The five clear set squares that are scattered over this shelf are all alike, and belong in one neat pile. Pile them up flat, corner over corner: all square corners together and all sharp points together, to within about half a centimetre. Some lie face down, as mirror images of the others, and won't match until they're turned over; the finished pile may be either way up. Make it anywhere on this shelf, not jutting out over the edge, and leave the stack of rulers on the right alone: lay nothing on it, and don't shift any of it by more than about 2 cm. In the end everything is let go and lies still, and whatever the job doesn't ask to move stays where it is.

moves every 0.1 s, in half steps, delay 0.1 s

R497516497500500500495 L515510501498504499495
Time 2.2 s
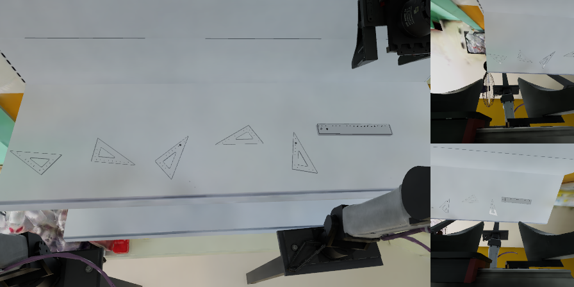C563 R582602347497587550599497511087 L401604332499591541599496511087

R492532493497500501495 L530520501498510499495
R484570485497502501491 L570542503496522499491
R474592477499502502491 L600554502498530499492
R467620464497502503494 L626566495496536499495
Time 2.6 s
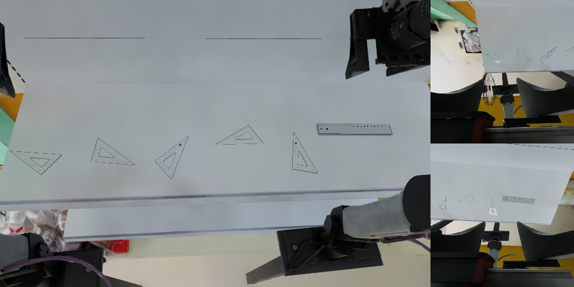C563 R580612347496589546599498512078 L409611333503593536600496501078

R465632463495504502500 L635572494496538499500
R466642461493504502500 L636582492494536500500
R467644464494506500500 L633586493493534502500
R470642467494506500500 L629588494493530502500
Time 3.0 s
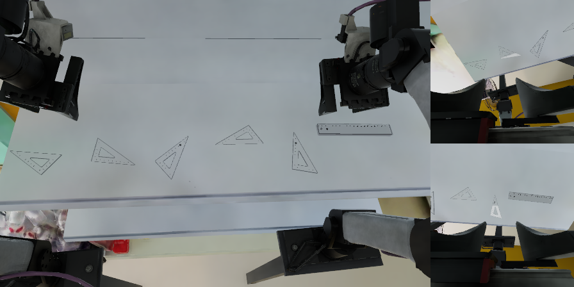C563 R574638341494590542599500513075 L434627334513595530597494475076

R472640468494506500500 L627594497492528503500
R476624474496506499500 L626606501489522506500
R481608476496506499500 L624610500488520508500
R488572487 L621610503490514509500
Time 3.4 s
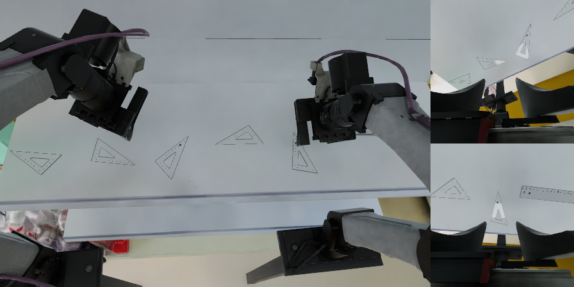C563 R569662336495592539599500513075 L458643334517596523590494456076

R495550492 L616610504490512509500
R498522499 L599600506493506508500
R499508502 L586586510495502507500
R498500506 L562550517
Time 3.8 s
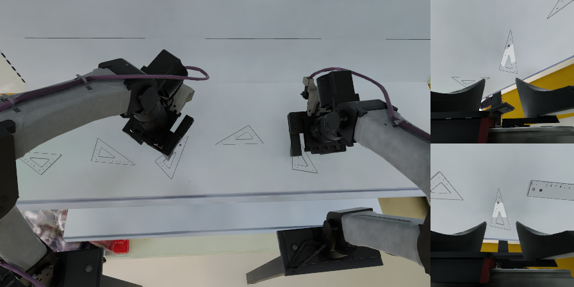C563 R569671334496593537599500511075 L477664334513598513585496448076

R498500506 L547526522507498498500
R498500506 L529500524508498497500
L524490522508498497500
L520486521508498497500
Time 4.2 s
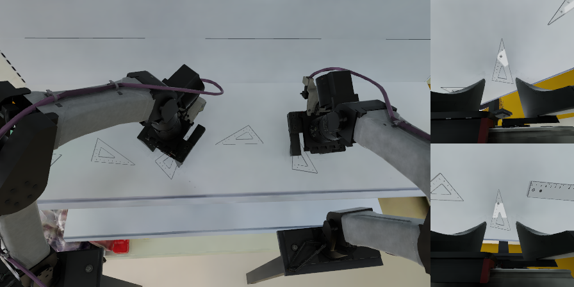C563 R568671335496592538599500511075 L482671334511599511585497448076

L519488518508498497500
L517488517508498497500
L517488517508500497500
L514490514505500498500
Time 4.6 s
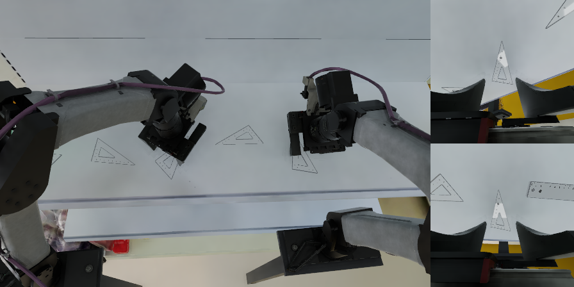C563 R568671335496592538599500510075 L482671335511599513586497448076

L509494510
L505498504
hold
hold
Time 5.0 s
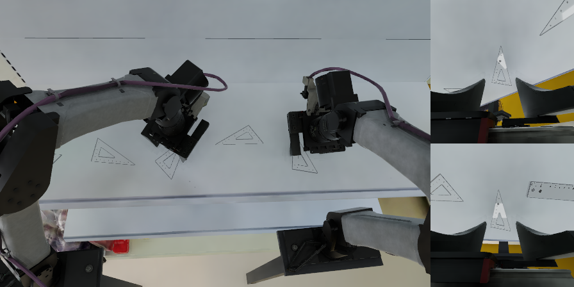C563 R568671335496592538599500510075 L484670336512598515586497448076

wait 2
R498512495 L498512495500502500500
R495522492498498499500 L497520492497504501500
R495522490 L494524489497504503500
R498520493 L489528483494506504500
R499516497 L487528482494506504500
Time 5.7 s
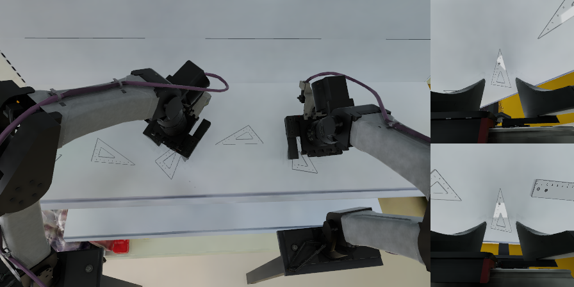C563 R568674334496593538599500511075 L485670337513598516585497448076

R499512497 L486524482494506504500
R499512497 L486528482494506504500
R500512500 L486530482494506504500
R500512500 L486532482494504504500
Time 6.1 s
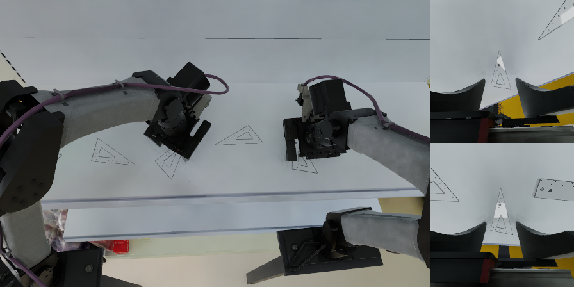C563 R567676334496593538599500512075 L485672337514598517585497448076

R500510500 L484530481494504504500
R503512499 L486528482494504504500
R501516496 L486528482494504504500
R502516494 L486524482494504504500
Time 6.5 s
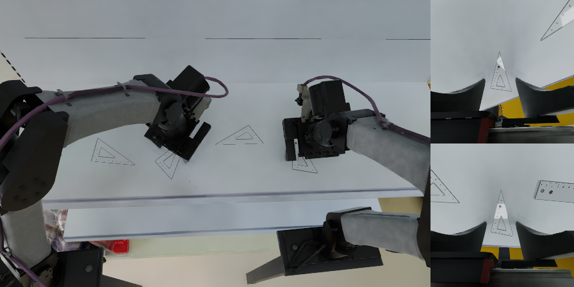C563 R567677334496592539599500512074 L485674337514598517585497448076

R504516491494502500500 L484522481493504506500
R504516491494502500495 L486518482494504504495
R504516491494502500495 L486518482494504504495
R504516489494502500491 L486518482494504504491
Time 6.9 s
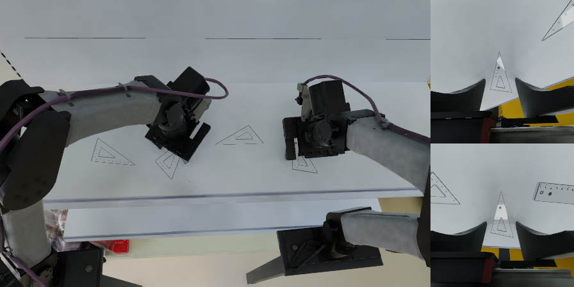C563 R567677335496592540599500511072 L485675337514598517585497448073

R503516486492502499491 L486516482494504504491
R503516486492502499491 L489512485495504502491
R504516484492502499491 L487512489496504505491
R504516484492500499491 L487512489496502505491
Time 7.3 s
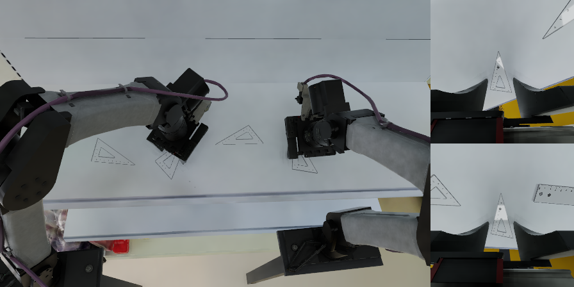C563 R567677336496591541599500511060 L485675337514598516585497447061

R505516482492500499491 L489512489496502505491
R503516482492500499491 L489512489496500505491
R503516480490500498491 L489512489497500503491
R503516480490500498491 L489512489497500503491
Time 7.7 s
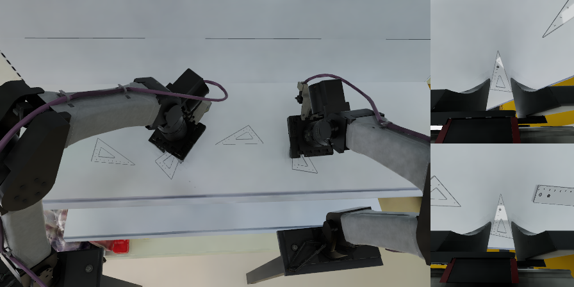C563 R567677336496591541599500511050 L485675336514598516584497446050

R503516480490500498491 L490512492496500505491
R503516480492500499491 L490512492496500505491
R503512480492500499491 L490512492496500505491
R503512480490500498495 L490512492496500505495
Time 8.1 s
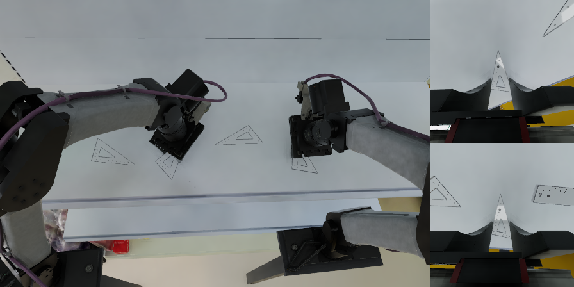C563 R567677336496591541599500511042 L485675336514598516584497446043

R503512480492500499495 L490512492496500505495
R503512480492500499495 L490512492496500505495
R503512480492500499506 L490512492496500505506
R503512480492500499500 L490512492496500505500
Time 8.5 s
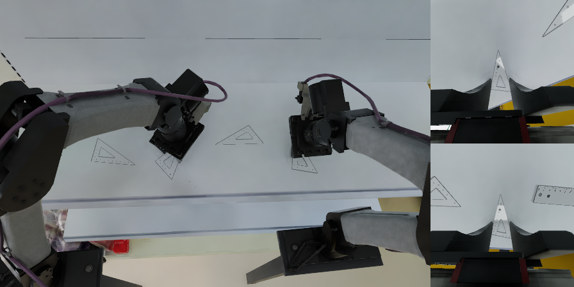C563 R567677336496591541599500511042 L485675336514598516584497446043

R503512480492500499500 L490512492496500505500
R503512480492500499500 L490512492496500505500
R503512480490500498500 L490512492494500504500
R503512480492500499500 L490512492496500505500
R503512480492500499500 L490510492496500505500
R503512480492500499500 L496498499497500501500
R503512480492500499500 L504482506500500500500
R503512480492500499500 L504466506
R503512480492500499500 L505450508
R503512480492500499500 L513434518506494496500
R503512480490500498500 L517424528510488491500
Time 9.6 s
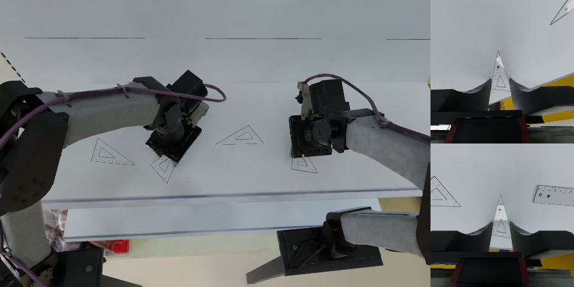C563 R567677336496591541599500511042 L482674333510599511584498446043

R503512480490500498500 L509418531510462491500
R503512480492500499500 L499414532510438491500
R503512480492500499500 L492420538512416490500
R503512480492500499500 L487426546515400489500
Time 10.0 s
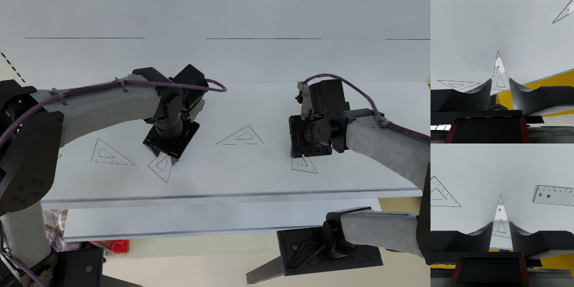C563 R567677336496591541599500511042 L480670332505600508591499458043

R503512480492500499500 L480436552519392490500
R503512480492500499500 L477444553521388491500
R503512480492500499500 L474454556523388491500
R503512480490500498500 L469460559522386493500
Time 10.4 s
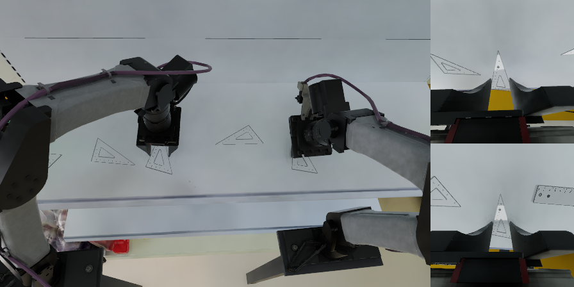C563 R567677336496591541599500511042 L474668334498599511600502505043

R503512480492500499500 L459474562523388496500
R503512480492500499500 L454486564523388496500
R503512480492500499500 L456498560520414497500
R503512480492500499500 L458510554516438498500
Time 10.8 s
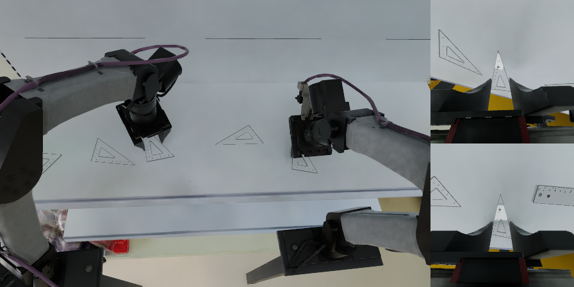C563 R567677336496591541599500511042 L466668339490599514585501553043

R503512480492500499500 L472506545513462499500
R503512480490500498500 L479504533509478499500
R503512480492500499500 L487500523506486500500
R503512480492500499500 L490496520506488500500
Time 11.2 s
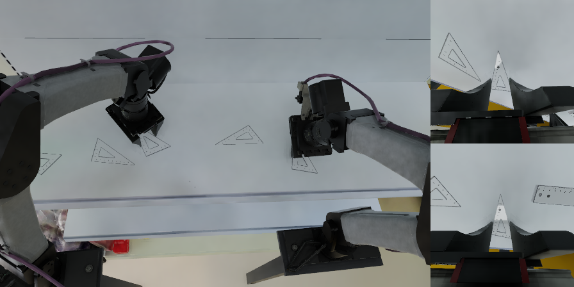C563 R567677336496591541599500511042 L462670342489598516574498567043

R503512480492500499500 L490494520504490500500
R503512480492500499500 L490492520506490500500
R503512480490500498500 L490492520506490500500
R503512480492500499500 L493492519506490500500
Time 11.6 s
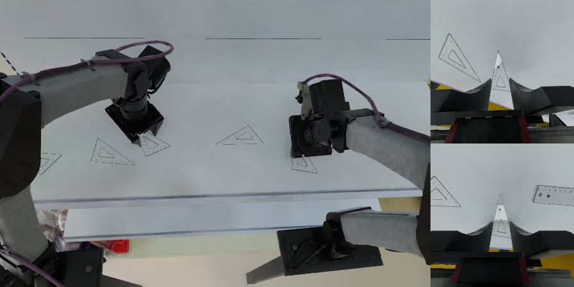C563 R567677336496591541599500511042 L462670342488598516574498568043

R503512480492500499500 L495492518504492500500
R503512480492500499500 L499492515504496500500
R503512480492500499500 L501492513
R503512480492500499500 L504492512
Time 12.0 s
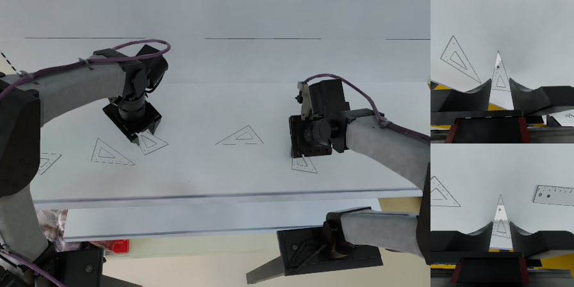C563 R567677336496591541599500511042 L460671343487598516571498570043

R503512480492500499500 L505492510
R503512480492500499500 L504494506
R503512480492500499500 L503496503
R503512480490500498500 L501496503
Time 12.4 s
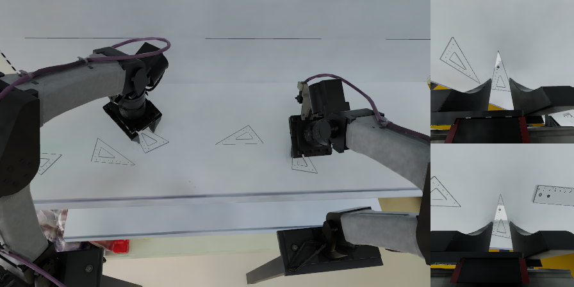C563 R567677336496591541599500511042 L461670344487598517571497570043

R503512480492500499500
R503512480492500499500
R503512480492500499500
R503512480492500499500 L493508506
R503512480492500499500 L488512510499500497500
R503512480492500499500 L488514510
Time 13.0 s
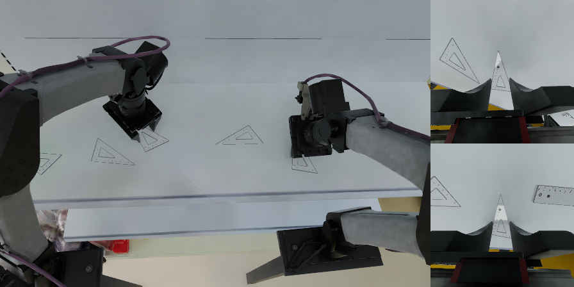C563 R567677336496591541599500511042 L461670345488598518571496571043

R503512480492500499500 L489516506
R503512480490500498500 L493516502494504498500
R503512480492500499500 L491518501494504498500
R503512480492500499500 L496514500494506498500
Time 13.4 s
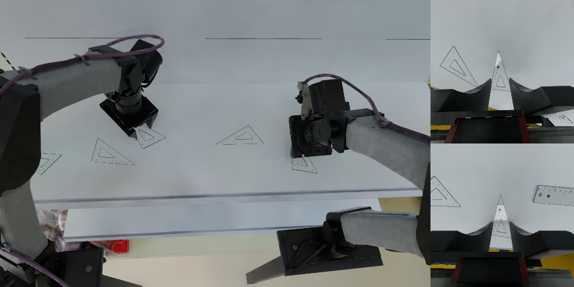C563 R567677336496591541599500511042 L458672348487598518569496572043

R503512480492500499500 L498512499497506497500
R503512480492500499500 L500512500497506497500
R503512480492500499500 L501512498495506496500
R503512480492500499500 L500514494495504496500
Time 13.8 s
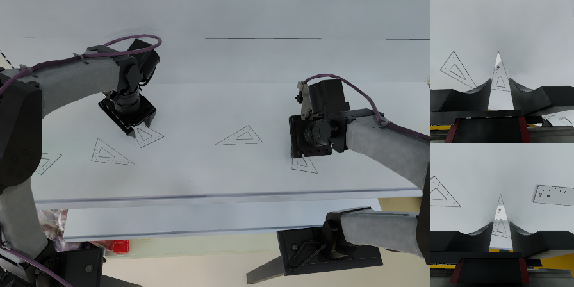C563 R567677336496591541599500511042 L457673349488598518570495572043

R503512480492500499500 L503510493495504496500
R503512480492500499500 L505508491495504496500
R503512480492500499500 L504508489495504496500
R503512480492500499500 L504508489494506498500
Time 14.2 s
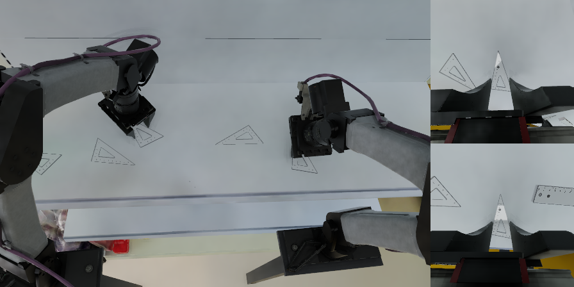C563 R567677336496591541599500511042 L457673350488598518569495572043

R503512480492500499500 L502506490494504498500
R503512480492500499500 L502506490496504499500
R503512480492500499500 L501506492
R503512480492500499500 L500504494
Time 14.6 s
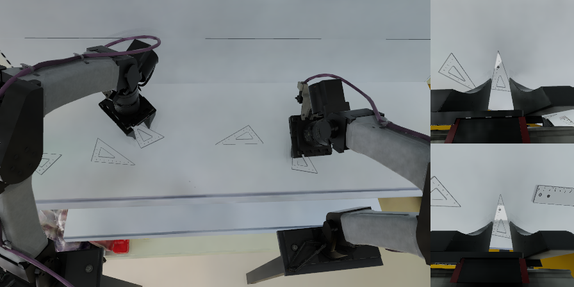C563 R567677336496591541599500511042 L457674349489598517571495571043

R503512480492500499500 L498504493
R503512480492500499500 L498504493
R503512480490500498500 L498504495
R503512480492500499500 L499502497
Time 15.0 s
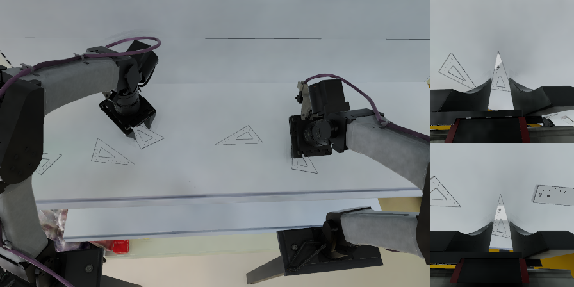C563 R567677336496591541599500511042 L457674349489598516571496570043

R503512480492500499500
R502496490494500500500 L500500500500500500521
R500482500497500501500 L500500500500500500521
R499464502 L500500500500500500513
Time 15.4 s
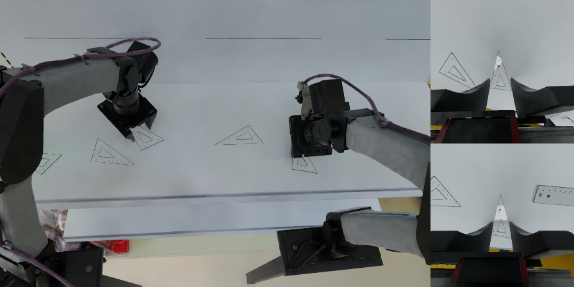C563 R567677336496591540599500511042 L457674348489598516571496570057

R498446506
R487434518507496503500 L504488506503500499500
R474426533514492503500 L506478513505500498500
R429426535515474506500 L506464513
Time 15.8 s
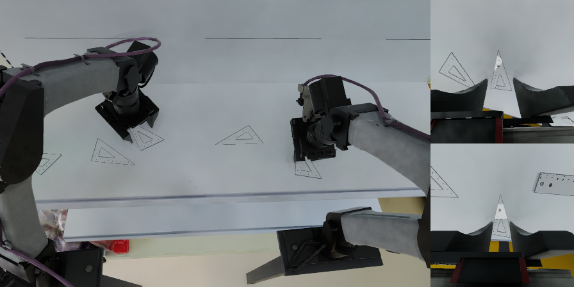C563 R567674332497594533599499512042 L457674348489598516571496570063

R392426529515460506500 L506450513
R357434527513452505500 L500436511505504498500
R343448523509452505500 L495428509506510496500
R336460519507456505500 L460422481503534497509
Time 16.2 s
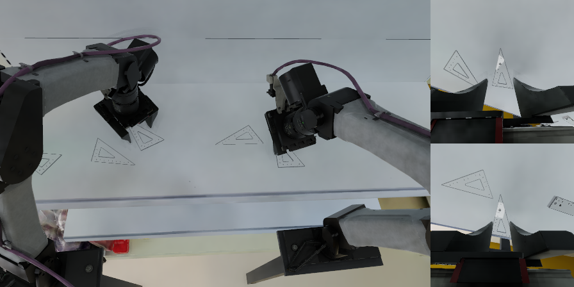C563 R549666334487593535593500536042 L456672347488598513572499570063

R336464519507462505500 L428414458500554496509
R334468520509468505500 L393424427494576498505
R331470523509474505500 L375444407487592499500
R330474525509478505500 L368464398485600499500
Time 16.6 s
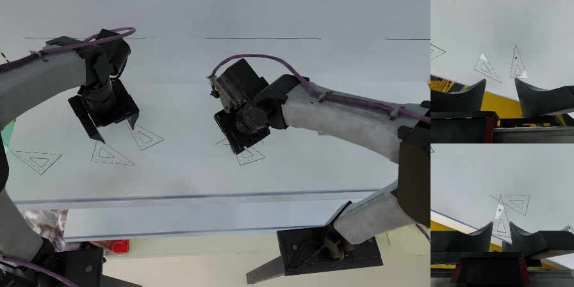C563 R521665335479593530581500559042 L443663340492599513586500551072

R330476525508482507500 L367472400486604497500
R332480524506486507500 L381478414491594495500
R332484525506490507500 L397482428496586494500
R332492530506494507500 L431486452498568493500
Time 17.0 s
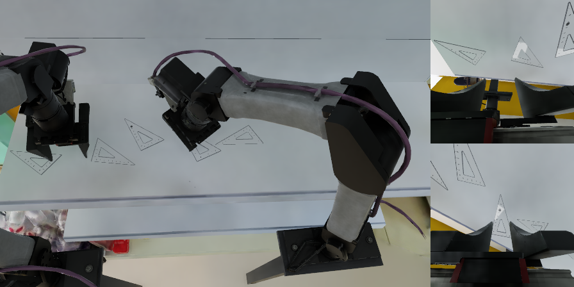C563 R493666337475593527573499569042 L421660326497600506599503512072

R335498533506496507500 L455486468500552494500
R374504537506500507500 L480488484502534494500
R412508539506502507500 L495488492503520497500
R455498534506504507500 L502488494503512497500
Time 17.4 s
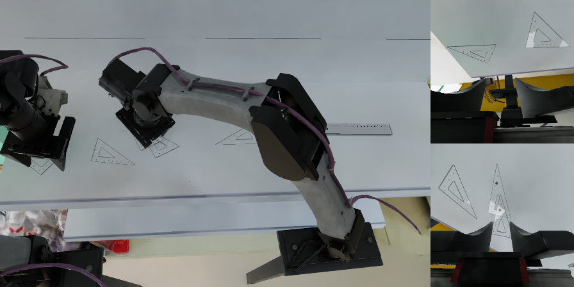C563 R470671341474593527570499572042 L414660321500600504599501489072

R472488528506504507500 L504488495503506497500
R483480521506502507500 L504488495503504497500
R483476521506502507500 L504488495
R484476520506502507500 L503490497
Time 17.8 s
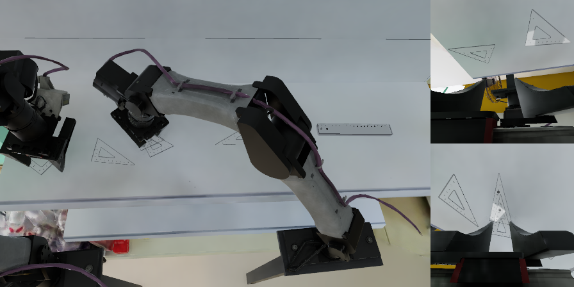C563 R467673342474593527570499571042 L414660321500600504599500485072

R484476520506502507500 L503494499
R487478518504502506500
R487478518504502506500
R491482512502502505500
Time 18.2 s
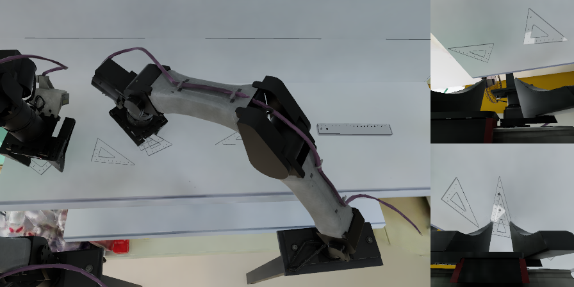C563 R465672343473592528570499571042 L415659321501600505599499485072

R498490506
R501496503
R499496502
R499496502
